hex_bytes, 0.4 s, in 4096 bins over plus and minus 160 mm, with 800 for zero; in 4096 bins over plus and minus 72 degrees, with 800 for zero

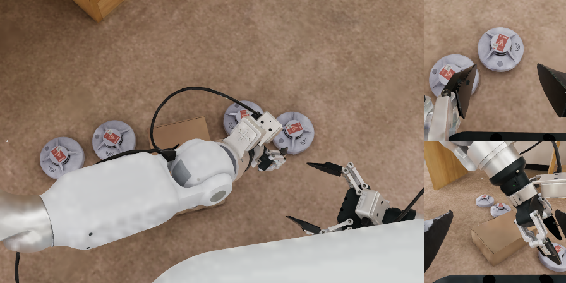R 144 911 200, -90 18 40, 41 0 91, 98. L 123 1047 334, 47 79 40, 66 0 -75, 65. Camera 1192, 0 95 30, 100 0 0

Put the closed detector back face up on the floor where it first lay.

done
